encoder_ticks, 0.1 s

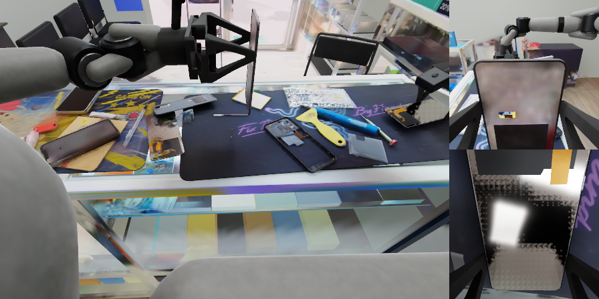R joints -49 72 -31 -78 -10 -26 -88, 505 -464 29, 2 0 -100, 96 28 2, 72. L joints -64 72 -64 -118 78 -14 -54, 436 20 208, -1 -100 1, -100 1 -1, 73. Torso joints 680. Base. Camera 65 62 356, 68 -1 -73, -2 -100 0
1489,2868,1694,1165,1937,1749,1047,72,1318,2867,1320,703,2938,1886,1435,73,680,0,0,2048

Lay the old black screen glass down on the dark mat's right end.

1492,2868,1694,1165,1935,1749,1053,67,1321,2866,1320,706,2932,1881,1431,63,680,0,0,2048
